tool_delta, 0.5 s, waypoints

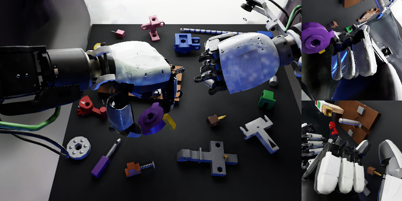R 117 397 349, -22 95 21, 90 12 41, 16, tips 40 93 66, 43 51 71, 23 74 5, 38 72 -9, 49 71 -26. L -11 392 231, 44 75 -49, 77 -3 63, 53, tips 32 -110 76, 33 -32 79, 17 -76 7, 31 -76 -4, 42 -80 -24. Camera 463, -2 83 56, 100 3 0

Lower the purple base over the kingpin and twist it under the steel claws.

R500497500500500500506t500499500 L481512465471443485455
